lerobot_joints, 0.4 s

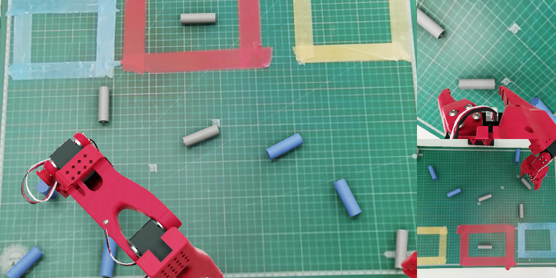R joints -45 19 -3 74 0, 165 164 36, 0 0 -100, -74 -68 0, 58. Camera -10 1 871, 26 1 -96, 0 -100 -1
{"j1.pos": -45.0, "j2.pos": 19.2, "j3.pos": -2.7, "j4.pos": 73.5, "j5.pos": 0.3, "grip.pos": 51}

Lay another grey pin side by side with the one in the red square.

{"j1.pos": -45.3, "j2.pos": 19.5, "j3.pos": -1.5, "j4.pos": 72.1, "j5.pos": 0.0, "grip.pos": 52}
